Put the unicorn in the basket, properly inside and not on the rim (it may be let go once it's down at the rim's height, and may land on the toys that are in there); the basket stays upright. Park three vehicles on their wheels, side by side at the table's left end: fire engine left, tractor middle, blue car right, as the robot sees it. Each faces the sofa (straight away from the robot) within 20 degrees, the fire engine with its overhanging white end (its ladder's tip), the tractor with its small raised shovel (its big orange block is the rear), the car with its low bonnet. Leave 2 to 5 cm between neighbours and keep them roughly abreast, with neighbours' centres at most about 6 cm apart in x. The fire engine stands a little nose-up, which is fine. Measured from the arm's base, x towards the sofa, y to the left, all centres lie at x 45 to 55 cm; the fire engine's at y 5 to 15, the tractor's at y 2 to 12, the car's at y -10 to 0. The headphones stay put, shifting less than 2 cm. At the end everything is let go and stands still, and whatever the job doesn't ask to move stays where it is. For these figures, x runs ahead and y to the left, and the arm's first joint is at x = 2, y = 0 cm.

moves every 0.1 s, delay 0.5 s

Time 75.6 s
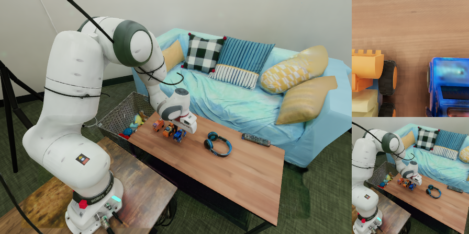C547 R503696399499600499581500442045e458536362

R499506497
R499506497
R499506497500499500521
R499506497500499500521
R499506496500499500518
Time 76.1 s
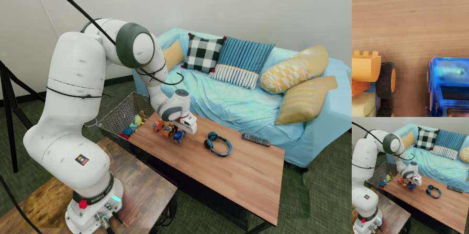C547 R503697399499600500581501442045e459537362

R499504496
R500501497
R500498499
R500497500
R500496500
R499497499
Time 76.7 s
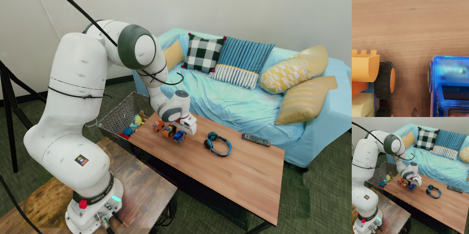C547 R503699399499600500581501442065e459538362

R499497499
R499497499
R499497499
R499497499
R499497499
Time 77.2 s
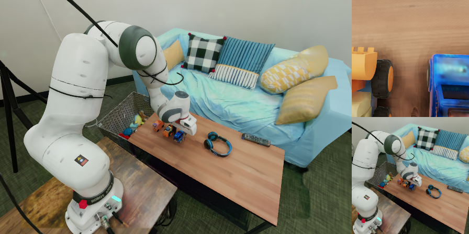C547 R503699398499600500582500442065e460538363

R498498499
R498499498
R497499497
R497500497
R498499498
hold
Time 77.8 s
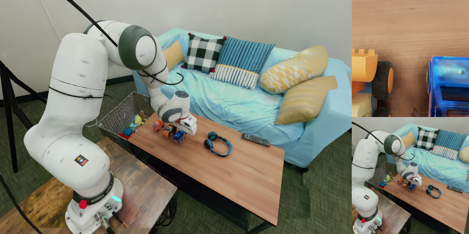C547 R504699399500600500582500443065e460538362

hold
hold
hold
R499493500
R499486500
R497468499
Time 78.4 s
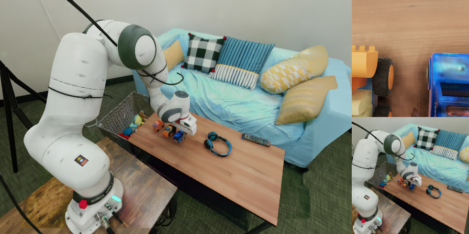C547 R503698398499600500582501443065e459536361

R495453498
R488438496
R480427494
R471425492
R465426490
R465434490
R467441490500503500500
R474452491500503500500
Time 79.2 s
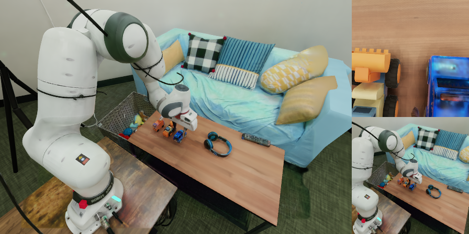C547 R502684399499600500583501445065e453528354

R479461493500503500500
R487475495500503500500
R494486498500504500500
R498494500500504500500
R501498501499503500500
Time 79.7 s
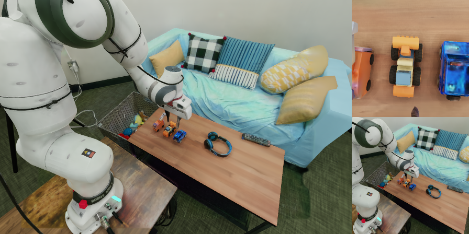C547 R492661396500600500584500445065e442513338

R502499502
R502498503
R502498503
R502498504
R503498504
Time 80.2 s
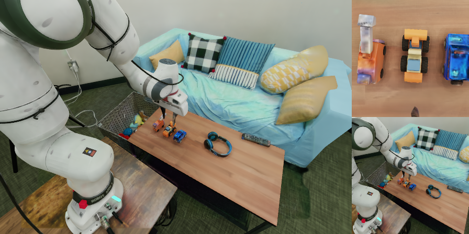C547 R488655395499600500583501445065e439509329

R503499503
R503500502
R502501501
hold
hold
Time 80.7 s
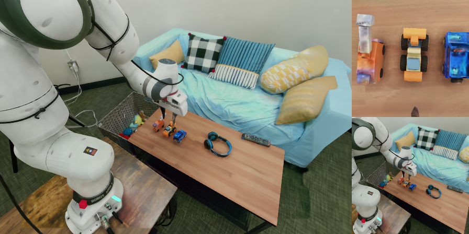C547 R488655395499600500582501443065e439509329

R500502500
R501502500
hold
hold
hold
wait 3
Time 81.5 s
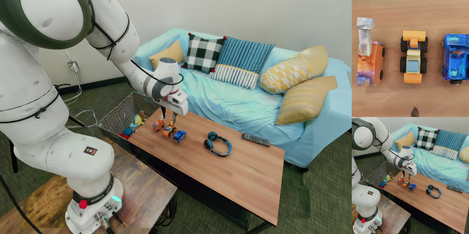C547 R488655395499600499582500443065e439510329

hold
hold
hold
hold
hold
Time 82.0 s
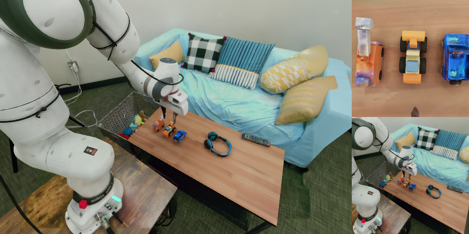C547 R489655395499600499582500443065e439510329

hold
hold
hold
hold
hold
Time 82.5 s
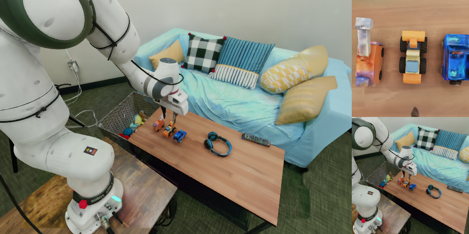C547 R489655395499600499582500443065e439510329

hold
hold
hold
hold
hold
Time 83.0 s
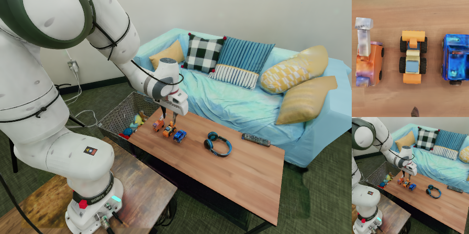C547 R489655395499600499582500443065e439510329

done
